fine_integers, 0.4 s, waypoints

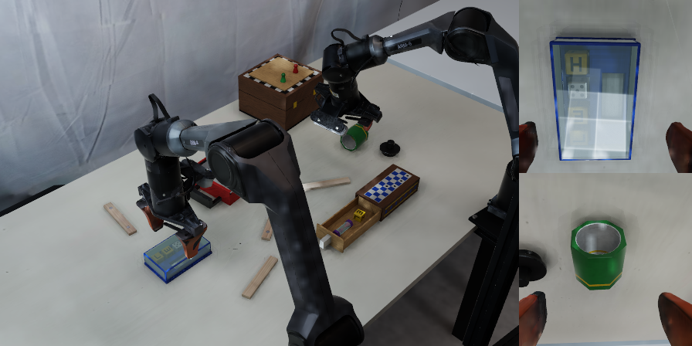R 387 -241 91, 12 -49 -87, 99 12 7, 76. L 385 273 69, -3 0 -100, -100 -1 3, 92. Camera -301 715 870, 56 -54 -63, -70 -72 0
38712,-24124,9109,17986,19837,-3988,7554,38505,27277,6910,22184,-21964,-373,9152

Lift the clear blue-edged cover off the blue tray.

38584,-24173,8949,17973,19851,-4050,7554,38765,27182,4070,22256,-22075,-134,9232
